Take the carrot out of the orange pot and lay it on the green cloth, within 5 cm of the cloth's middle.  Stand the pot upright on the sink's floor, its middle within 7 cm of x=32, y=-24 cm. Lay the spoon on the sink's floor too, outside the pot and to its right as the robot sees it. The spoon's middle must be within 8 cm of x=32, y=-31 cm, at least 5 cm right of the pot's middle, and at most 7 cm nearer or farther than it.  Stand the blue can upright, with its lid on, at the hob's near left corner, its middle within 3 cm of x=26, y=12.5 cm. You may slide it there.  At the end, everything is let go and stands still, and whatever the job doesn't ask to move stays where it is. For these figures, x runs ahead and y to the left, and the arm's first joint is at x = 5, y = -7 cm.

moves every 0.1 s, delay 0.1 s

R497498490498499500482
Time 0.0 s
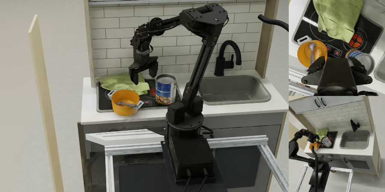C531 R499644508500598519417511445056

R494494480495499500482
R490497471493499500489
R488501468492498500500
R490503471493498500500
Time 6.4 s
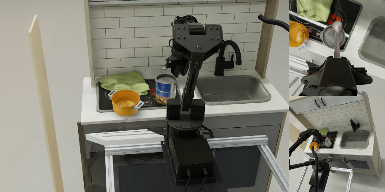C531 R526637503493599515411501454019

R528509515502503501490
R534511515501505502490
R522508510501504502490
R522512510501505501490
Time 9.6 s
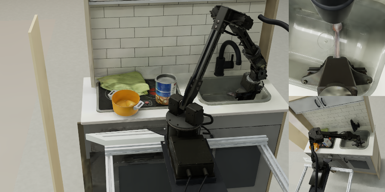C531 R583676525491597523407500462019

R503508500501501500518
R502506500501501500518
R502505499500501500514
R502505499
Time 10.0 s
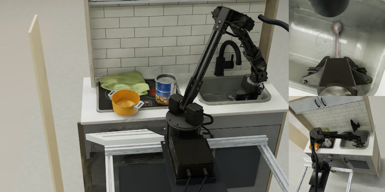C531 R584677525490597523408500462034

R501505499
R501505499
R501503500
hold
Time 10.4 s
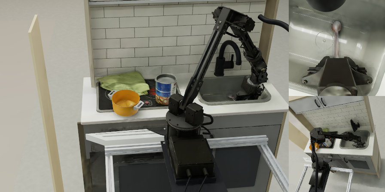C531 R584678525490597523407500462035

hold
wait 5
R495487499
R490475498
R487458496
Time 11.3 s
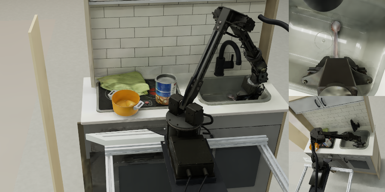C531 R584677525491597524407501463035

R484447493
R478459488
R471474483498497499500
R467484478496497500500
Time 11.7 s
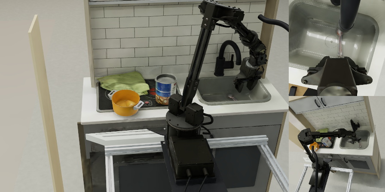C531 R579660522493596526407502465035

R478489486497497500500
R478492485498497499500
R471494479497498499500
R466492476497497499500
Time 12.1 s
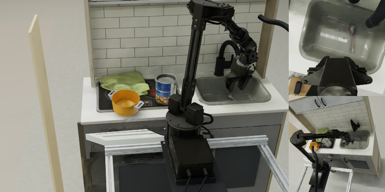C531 R570657515492597522407501463035

R479493487498497499500
R479494486498497499500
R472495479497497499500
R467493476498497498500
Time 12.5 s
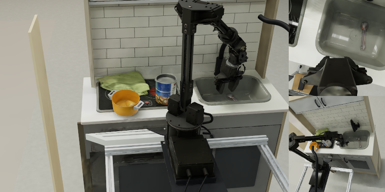C531 R560654508493598520408501461035

R476494483498497499500
R476495483498497499500
R470495479497498499500
R465494476497496499500
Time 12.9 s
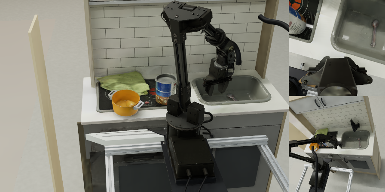C531 R552652502494598519408502461035

R478496484498496499500
R476497487497497499500
R468498485496497499500
R462497485497494498500
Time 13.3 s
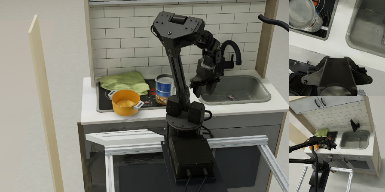C531 R541650497495598517408502460035

R476498489498495498500
R475499493498494499500
R468500494497497499500
R461500494497494498500
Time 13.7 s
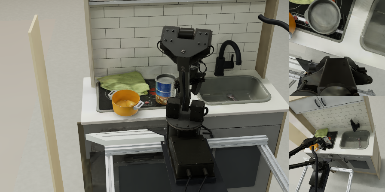C531 R530649495495599515409502459035

R476501494497494498500
R477501497497494498500
R471501502497497498500
R464502504497494497500
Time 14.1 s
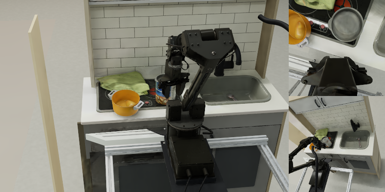C531 R518649494495599512409501458035

R475501503498495497500
R474501502499495498500
R469501504499497498500
R466502504499495498500
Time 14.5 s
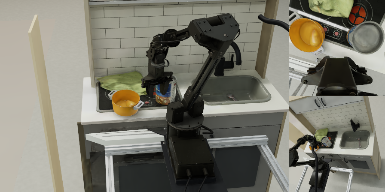C531 R506649495497600509410501456035

R475502503499496498500
R480501502499496498500
R481500502500497498500
R483501501500498498500
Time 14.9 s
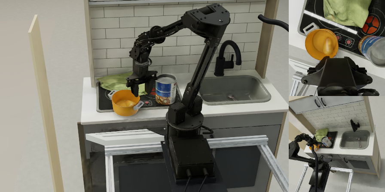C531 R496649497497600507412501453035

R486501501500498498500
R489501501
R492501500
R494502500
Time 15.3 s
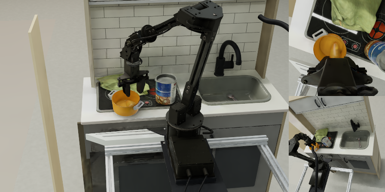C531 R491650497498600506412501452035

R494503501500498498500
R494505501
R494505501
R496504501
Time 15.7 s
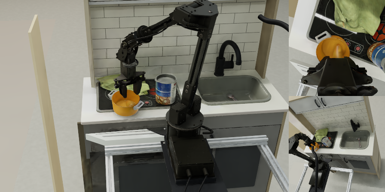C531 R488651498499600505413502451035

R498502500
hold
hold
hold
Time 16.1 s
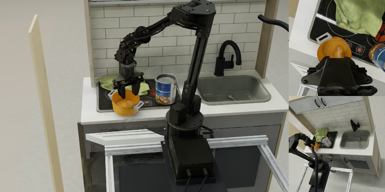C531 R488652498499600505413502451035

hold
hold
hold
hold
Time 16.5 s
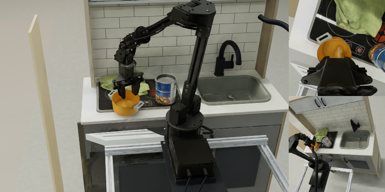C531 R488652498500600506413503451035

R502506499
R503512499
R504516500
R505518501
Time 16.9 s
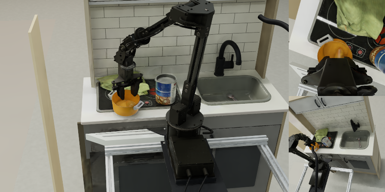C531 R487654499498600508413502450035

R504517501
R504516500
R503513499
R502509498
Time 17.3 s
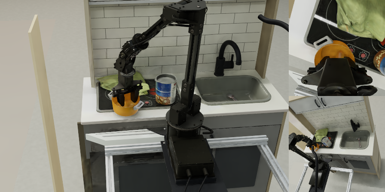C531 R487660499498600508413502450035

R502508498
R502508498
R503505498499500499464
R503503498499501499464
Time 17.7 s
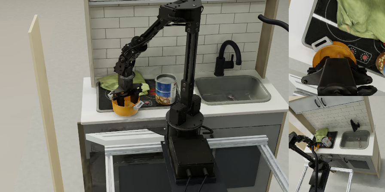C531 R486662499498600507413502450031

R503502498499501499474
R502502499499500499474
R503502499499500499474
R501490499
R499479500
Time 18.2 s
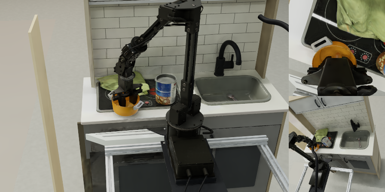C531 R487662499500600506413503450026

R498471501
R494465504
R495470502
R496476502
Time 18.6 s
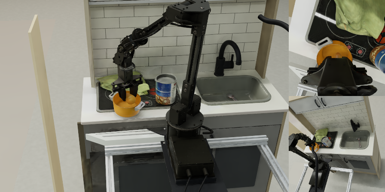C531 R487652499501600505413504451026

R497486500
R497493500
R498495499
R499495500
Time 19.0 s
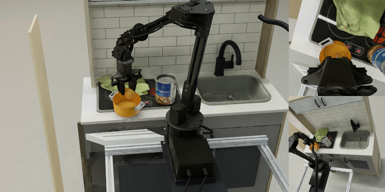C531 R486650499501600506413503451026

R498496500
R499495500
R499497499
R499498500
hold
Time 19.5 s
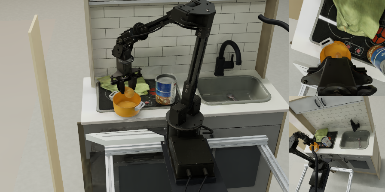C531 R486649499500600506413503451026

hold
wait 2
R500502514500499500490
R500503528499498500490
R499504536498499499490
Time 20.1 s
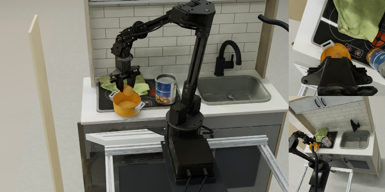C531 R485648502499600508415503448026

R500505537496499499490
R499505537496498499490
R500505524
R500506524497501499490
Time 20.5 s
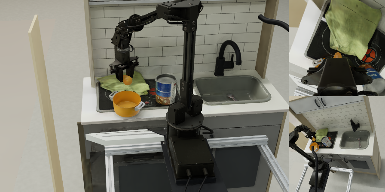C531 R484648518500600506416503445026

R499504530497498499490
R499504536497499499490
R500511532496499499490
R499515528497499500490
